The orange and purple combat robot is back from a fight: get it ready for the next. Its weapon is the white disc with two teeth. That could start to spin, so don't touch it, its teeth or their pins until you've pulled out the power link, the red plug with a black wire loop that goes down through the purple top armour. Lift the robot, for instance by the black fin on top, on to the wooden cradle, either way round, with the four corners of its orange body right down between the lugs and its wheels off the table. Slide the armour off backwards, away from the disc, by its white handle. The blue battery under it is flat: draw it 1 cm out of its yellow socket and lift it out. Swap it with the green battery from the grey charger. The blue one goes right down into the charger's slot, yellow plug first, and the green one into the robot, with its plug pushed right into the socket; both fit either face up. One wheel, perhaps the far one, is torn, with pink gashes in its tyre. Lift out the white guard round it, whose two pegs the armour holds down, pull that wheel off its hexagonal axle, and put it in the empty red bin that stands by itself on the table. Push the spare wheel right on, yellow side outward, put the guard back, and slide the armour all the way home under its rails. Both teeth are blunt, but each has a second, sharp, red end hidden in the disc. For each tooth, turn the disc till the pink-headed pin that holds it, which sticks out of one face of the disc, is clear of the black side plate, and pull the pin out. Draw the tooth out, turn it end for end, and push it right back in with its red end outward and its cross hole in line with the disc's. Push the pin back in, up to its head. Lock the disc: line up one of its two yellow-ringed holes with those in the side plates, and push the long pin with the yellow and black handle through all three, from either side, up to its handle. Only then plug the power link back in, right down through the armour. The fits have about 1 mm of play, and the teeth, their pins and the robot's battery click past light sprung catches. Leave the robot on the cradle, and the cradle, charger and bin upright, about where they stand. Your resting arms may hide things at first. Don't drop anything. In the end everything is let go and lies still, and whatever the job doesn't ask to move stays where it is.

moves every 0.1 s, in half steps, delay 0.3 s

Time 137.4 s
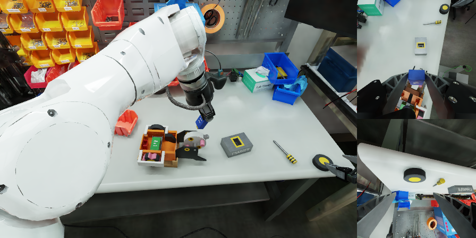C547 R639649345472556578406500467083e626563233 L527614362534593514530504405032e468545280

L550520504501502488490
L557528511504500482490
L566540506502500480490
L544528501500500486490
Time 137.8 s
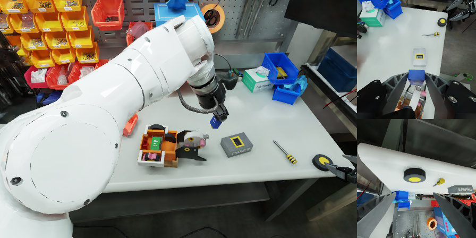C547 R639649345472556578406500467083e626563233 L539616364543589517530504405032e469548282

L538534501502500486490
L545544508504500482490
L548556502500502482490
L534540500499500488490
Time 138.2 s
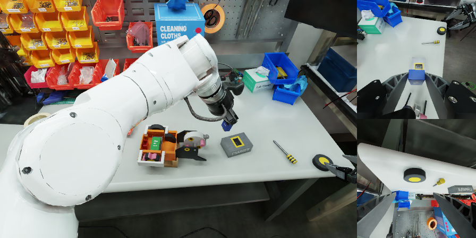C547 R639649345472556578406500467083e626563233 L549622367553582520531504405032e468553285

L524532501501500490490
L524528501501500490490
L520532498499500490490
L518524498501500492490
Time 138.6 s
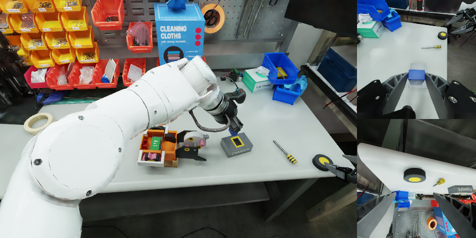C547 R639649345472556578406500467083e626563233 L556631368561577521531502405032e466559288

L514520500501500494490
L512512499
L510512499499500496490
L512510501501500494490
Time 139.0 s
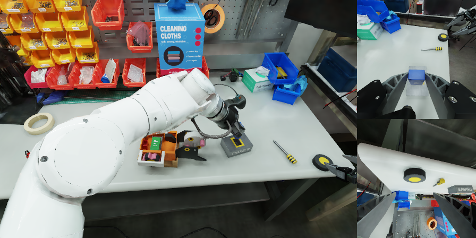C547 R639649345472556578406500467083e626563233 L559636368564573522531502405032e466562289

L512512501
L510512499500500496490
L508508501
L506504499
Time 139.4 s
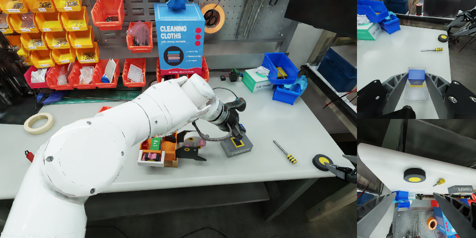C547 R639649345472556578406500467083e626563233 L560639368566572522531501405032e466564290

hold
L504498499
L504498497
L504498499
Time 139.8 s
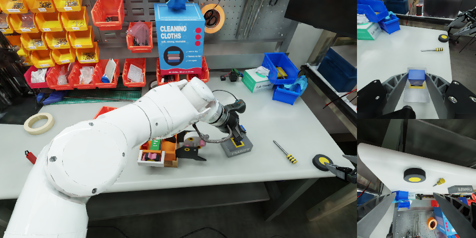C547 R639649345472556578406500467083e626563233 L561640368567571522531501405032e466565290

L502498498
hold
hold
hold
hold
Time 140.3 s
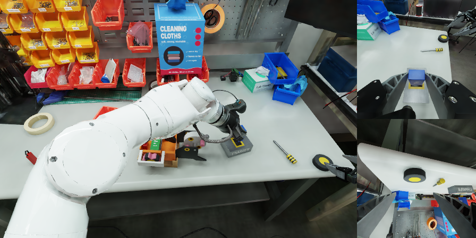C547 R639649345472556578406500467083e626563233 L562640368567571522531501405032e466565290

L500504502
L498508504
L498510502
L498510500
L498514500
L498520500
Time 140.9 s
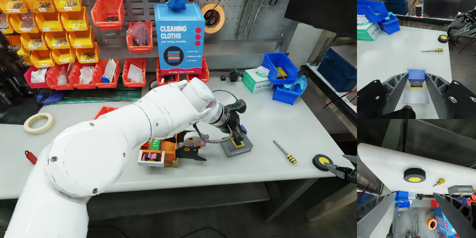C547 R639649345472556578406500467083e626563233 L562640368567571522531500405032e466566291

L498518500
L500516500
L500516500
L498514500
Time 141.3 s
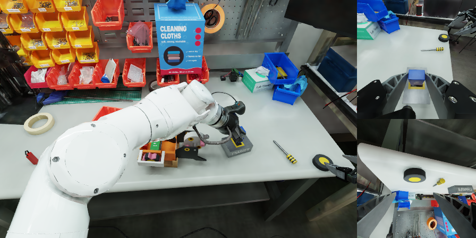C547 R639649345472556578406500467083e626563233 L561642368567571522531500405032e466567291

L498514500
L500518498e510500499
L500516500e512498499
L498514500
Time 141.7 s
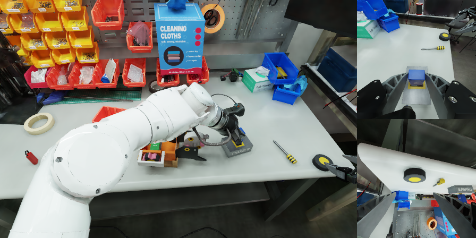C547 R639649345472556578406500467083e626563233 L561644369567570522531500405032e466568291

L498516500
L498516500
L498520498
L498518500
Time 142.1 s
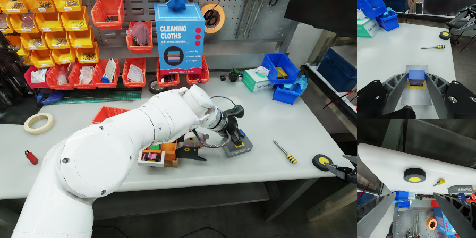C547 R639649345472556578406500467083e626563233 L562646369568570522531501405032e468568291

L498514500
L498514500
L498518500
L500516500
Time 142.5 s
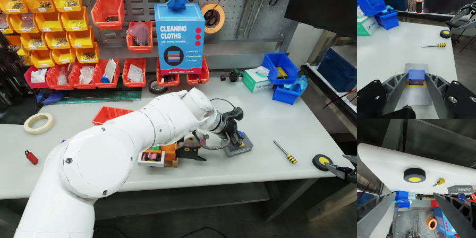C547 R639649345472556578406500467083e626563233 L562649368567570522531500405032e468569291

L500510500
L498504500
L498504500
L498504500
